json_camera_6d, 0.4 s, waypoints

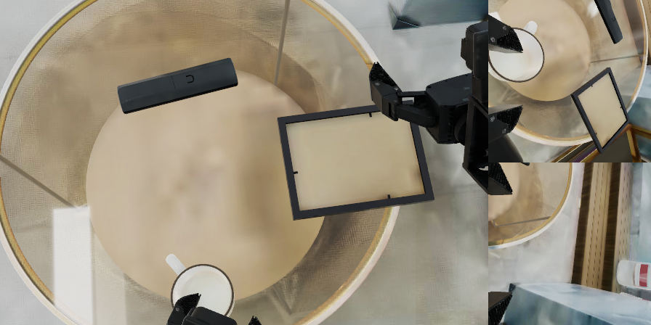R 213 -143 826, -24 -60 76, 96 -27 8, 82. L -25 183 787, 23 -35 91, 93 36 -10, 35. Camera 920, 0 -26 -97
{"right": {"position": [0.213, -0.143, 0.826], "rotation": [-0.157, -0.750, -0.643, 0.959, -0.272, 0.083], "gripper": 0.082}, "left": {"position": [-0.025, 0.183, 0.787], "rotation": [0.293, -0.865, -0.406, 0.928, 0.360, -0.097], "gripper": 0.035}}

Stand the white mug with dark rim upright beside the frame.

{"right": {"position": [0.213, -0.143, 0.826], "rotation": [-0.157, -0.750, -0.643, 0.959, -0.272, 0.083], "gripper": 0.082}, "left": {"position": [-0.021, 0.183, 0.820], "rotation": [0.292, -0.866, -0.407, 0.928, 0.359, -0.098], "gripper": 0.034}}
